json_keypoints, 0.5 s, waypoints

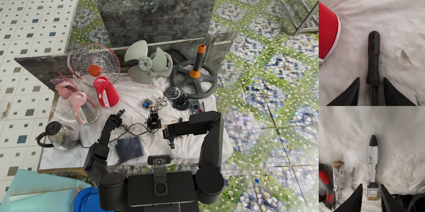R 400 -85 48, 18 3 -98, -8 100 1, 25. L 585 304 19, 69 -12 -71, -50 -79 -35, 34. Camera -92 1 1385, 49 -2 -87, -6 -100 -1
{"right": {"points": [378.9, -88.2, 166.1, 401.7, -107.6, 47.7, 398.1, -62.6, 48.3]}, "left": {"points": [501.6, 317.8, 104.5, 571.2, 282.1, 9.6, 598.2, 325.0, 28.6]}}

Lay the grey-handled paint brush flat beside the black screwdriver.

{"right": {"points": [378.2, -85.0, 162.1, 401.3, -105.4, 43.9, 397.7, -60.5, 44.0]}, "left": {"points": [497.7, 318.6, 116.1, 565.3, 280.2, 20.4, 594.1, 324.6, 39.5]}}
